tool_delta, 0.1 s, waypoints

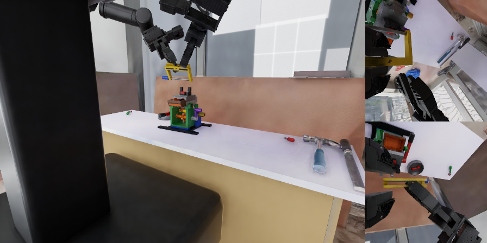R 9 -50 744, -27 56 78, 30 -72 62, 34. L -30 -33 799, 44 56 -70, -23 -68 -69, 17. Camera 231, 0 25 97, 100 0 0

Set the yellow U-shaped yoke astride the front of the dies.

R499500504499500500499 L500500500500500500483
